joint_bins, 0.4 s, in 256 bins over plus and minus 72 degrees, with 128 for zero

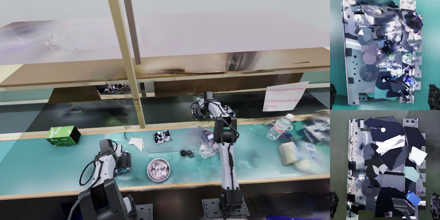R joints -4 151 132 -44 -9 -16, 612 -249 21, 46 11 -88, 23 -97 -1, 93. L joints 21 72 37 -37 6 12, 237 301 59, 32 0 -95, 13 -99 4, 93. Camera -118 49 854, 69 -3 -72, -6 -100 -3

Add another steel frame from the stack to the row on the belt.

131 126 142 107 128 119 255 128 131 123 135 128 128 255
